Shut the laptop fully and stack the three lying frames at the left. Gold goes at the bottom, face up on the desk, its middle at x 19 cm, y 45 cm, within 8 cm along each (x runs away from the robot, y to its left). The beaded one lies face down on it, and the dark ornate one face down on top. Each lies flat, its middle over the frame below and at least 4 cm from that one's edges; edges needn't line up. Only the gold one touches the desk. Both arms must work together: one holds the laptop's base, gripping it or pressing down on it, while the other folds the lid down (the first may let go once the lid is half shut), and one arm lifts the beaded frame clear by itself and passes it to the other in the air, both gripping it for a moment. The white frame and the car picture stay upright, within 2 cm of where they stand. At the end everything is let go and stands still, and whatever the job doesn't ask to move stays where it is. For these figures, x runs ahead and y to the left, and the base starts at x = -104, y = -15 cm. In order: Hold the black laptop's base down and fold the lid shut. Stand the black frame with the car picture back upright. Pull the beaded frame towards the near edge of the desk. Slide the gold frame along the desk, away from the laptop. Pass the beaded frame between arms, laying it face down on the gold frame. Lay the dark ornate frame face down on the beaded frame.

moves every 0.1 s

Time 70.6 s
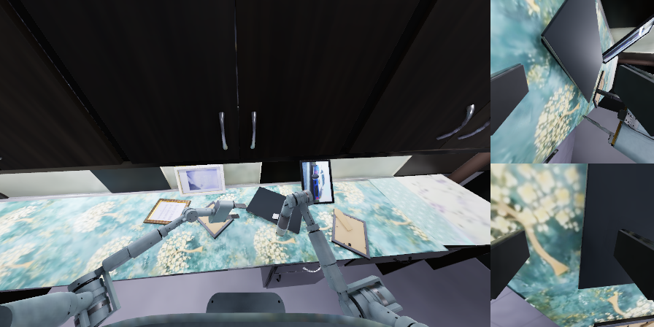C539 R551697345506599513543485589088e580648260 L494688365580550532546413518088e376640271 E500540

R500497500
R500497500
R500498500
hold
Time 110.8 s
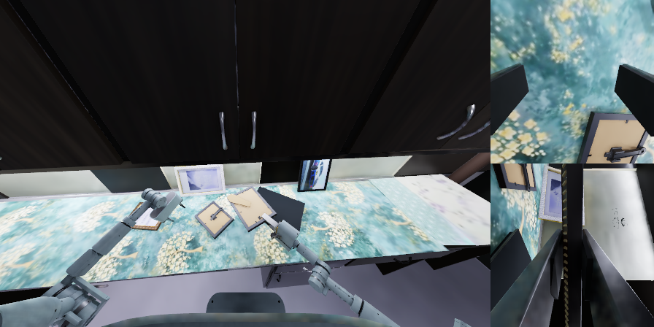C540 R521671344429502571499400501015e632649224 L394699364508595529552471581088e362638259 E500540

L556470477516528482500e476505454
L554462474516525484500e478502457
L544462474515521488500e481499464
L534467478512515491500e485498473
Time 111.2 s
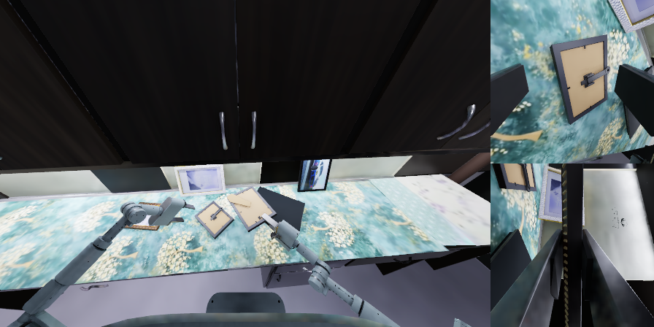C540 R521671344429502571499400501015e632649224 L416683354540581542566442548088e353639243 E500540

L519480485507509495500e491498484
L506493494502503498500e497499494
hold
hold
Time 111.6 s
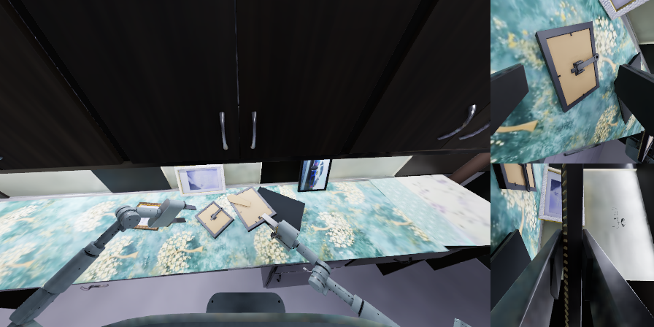C540 R521671344429502571499400501015e632649224 L420680352545578543567438542088e352639239 E500540

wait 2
L512501499501502498500e504503498
L542500494504507490500e513510493
L576496488507511481500e525517487
L595488485510511474500e536522482
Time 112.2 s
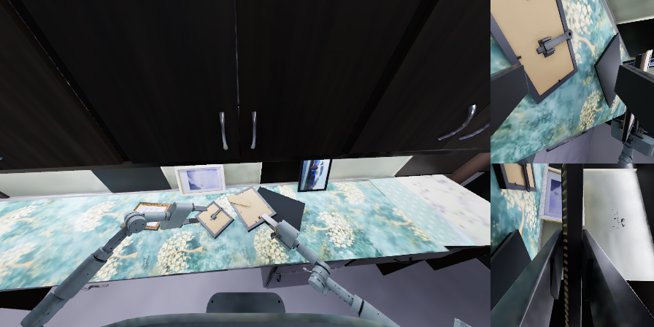C540 R521671344429502571499400501015e632649224 L443677349565563543556422528088e359644236 E500540

L598477485512507471500e542523478
L587470489511502471500e544521477
L569468493510498475500e542516479
L546473499508495481500e534511482
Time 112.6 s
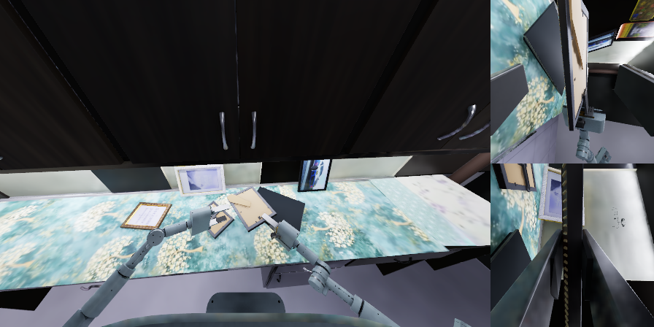C540 R521671344429502571499400501015e632649224 L476664346583524550522403510088e375652227 E500540

L525485499504496489500e521506489
L509496499500499496500e508502495
L502500499
hold
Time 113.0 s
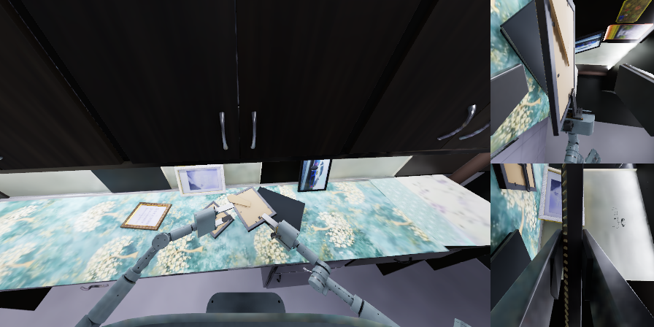C540 R521671344429502571499400501015e632649224 L481662346584518552515402509088e380653225 E500540

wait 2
L504505501502500497495
L507509503504500494495
L505510502502500495500
L505508502502500496494
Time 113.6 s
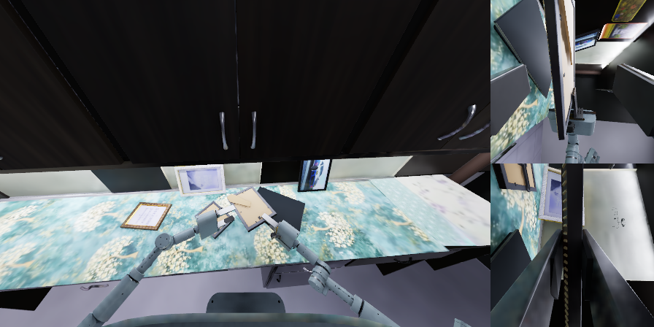C540 R521671344429502571499400501015e632649224 L483665346585510552509401505082e381653225 E500540

L506508503503500495494
L505508503502499495500
L503504502501499497500
L504504502501500498488
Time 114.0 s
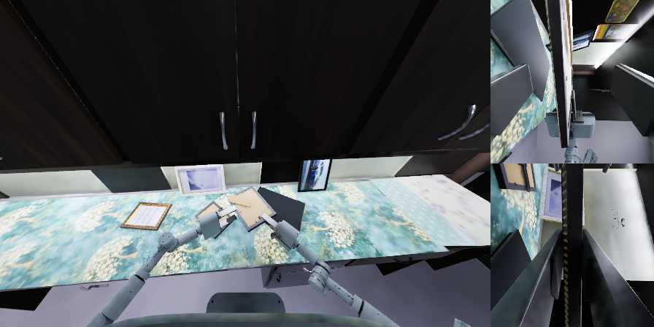C540 R521671344429502571499400501015e633649224 L485668347585503553503400501075e387654225 E500540

L505505502501500498488
L504504503
L504503503501500499500
L504503502
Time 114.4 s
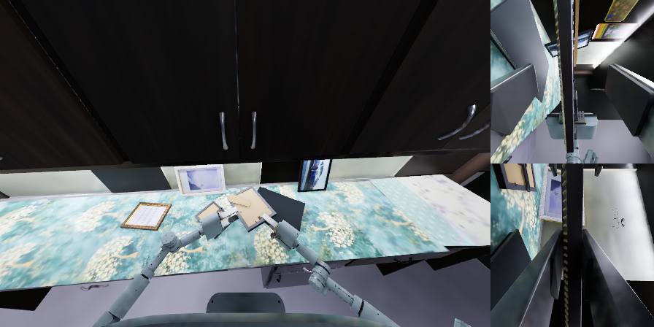C540 R521671344429502571499400501015e633649224 L487670348585501553501400500068e391655225 E500540

L503503502500500499482
L503502502500500499482
L503502502500500500494
L503502502
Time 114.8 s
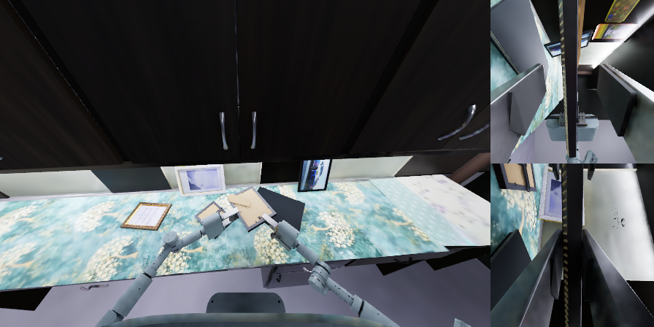C540 R521671344429502571499400501015e633649224 L488670349585500553500400500051e393655226 E500540

L503502502
L503501502
L502501502
L502502501
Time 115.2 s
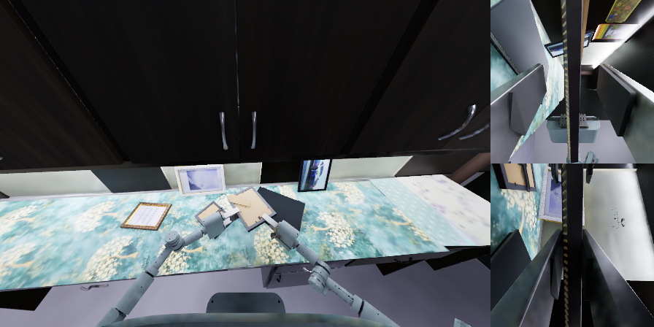C540 R521671344429502571499400501015e633649224 L489671350585501553500400500050e394655227 E500540

L502502501
L502501501
L502500501500500500493
L502500501500500500493
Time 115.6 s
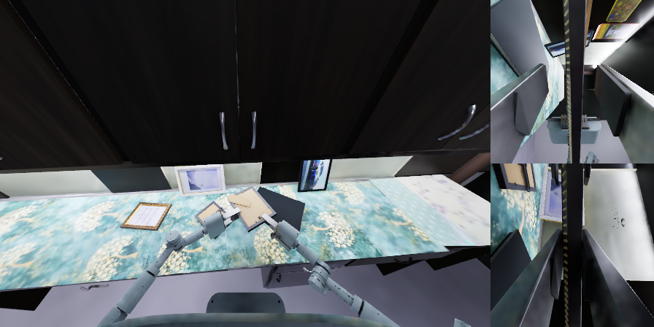C540 R521671344429502571499400501015e633649224 L490671350585500553500400500045e395655227 E500540

L503500502
L503500502
L502500501500500500491
L502500501500500500491
